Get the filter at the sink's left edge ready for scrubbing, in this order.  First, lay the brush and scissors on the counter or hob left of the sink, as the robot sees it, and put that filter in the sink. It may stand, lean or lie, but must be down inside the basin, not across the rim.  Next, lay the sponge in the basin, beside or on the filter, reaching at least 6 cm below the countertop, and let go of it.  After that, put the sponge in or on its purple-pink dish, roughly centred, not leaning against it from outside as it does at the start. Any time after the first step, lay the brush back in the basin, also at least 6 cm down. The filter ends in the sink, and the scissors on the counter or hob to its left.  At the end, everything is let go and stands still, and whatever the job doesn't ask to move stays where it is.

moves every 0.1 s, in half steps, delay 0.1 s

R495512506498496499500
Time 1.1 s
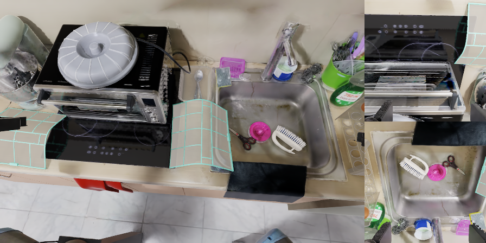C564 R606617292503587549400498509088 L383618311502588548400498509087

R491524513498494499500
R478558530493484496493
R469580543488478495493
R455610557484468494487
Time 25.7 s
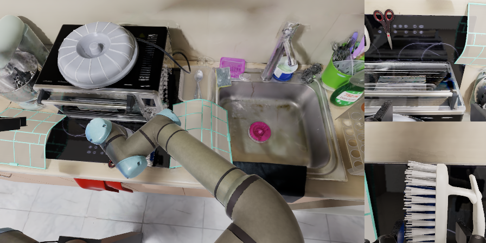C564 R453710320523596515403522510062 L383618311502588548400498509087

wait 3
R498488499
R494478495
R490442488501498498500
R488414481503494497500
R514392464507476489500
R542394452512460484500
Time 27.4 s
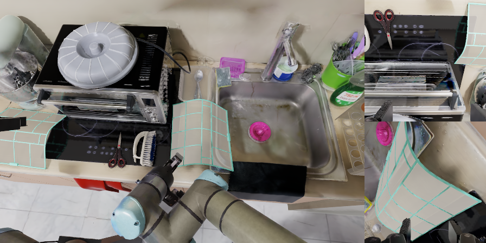C564 R488681297523574563441562448047 L383618311502588548400498509087

R601554468521428466500
R590556473520434469500
R565544480515454479500
R544532487510468484500
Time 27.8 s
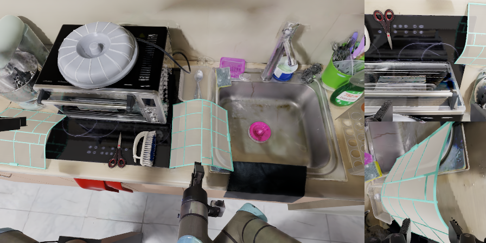C564 R506690291505561579481578440047 L383618311502588548400498509087

R515512495503486495500
R506508498501494498500
hold
hold
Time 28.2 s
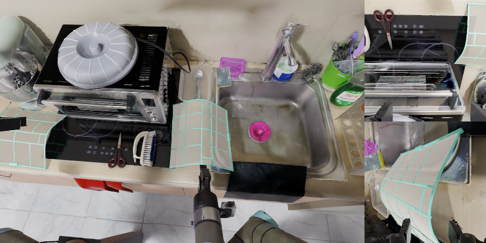C564 R509693290500559581490580441047 L383618311502588548400498509087

hold
hold
R501506510
R502510520498500499500
R503520543
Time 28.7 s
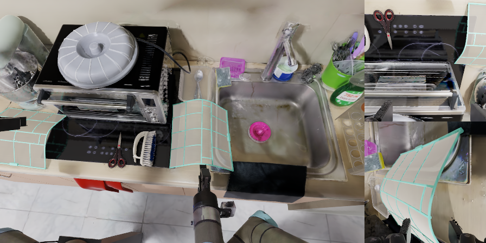C564 R509693291500559581490580441047 L383618311502588548400498509087

R500526556495502497500
R501534560
R501534552
R501530537
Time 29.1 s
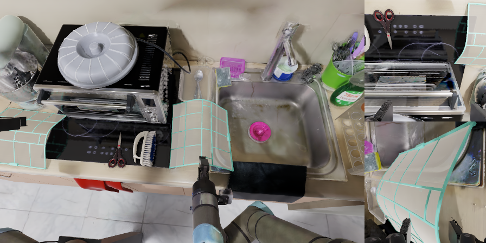C564 R510698300501561580490579440047 L383618311502588548400498509087

R500524529
R501512516500500500460
R500506508500500500460
R501500502500500500460
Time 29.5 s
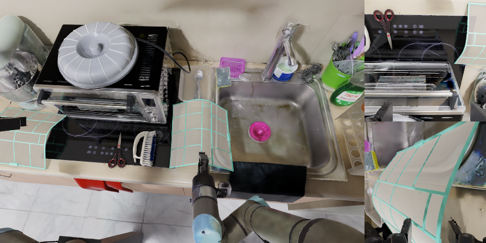C564 R510702305501561579490579440036 L383618311502588548400498509087

R500500500500500500473
R500502500499500498478
R500502500499500498478
R500502500500500500478
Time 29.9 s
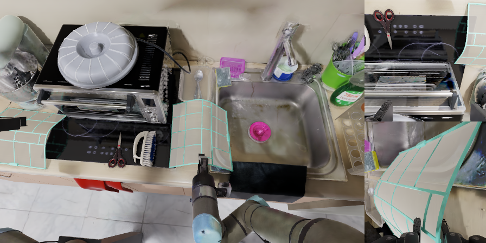C564 R510701305501561580490579440023 L383618311502588548400498509087

hold
R500488500
R502474499
R502436499
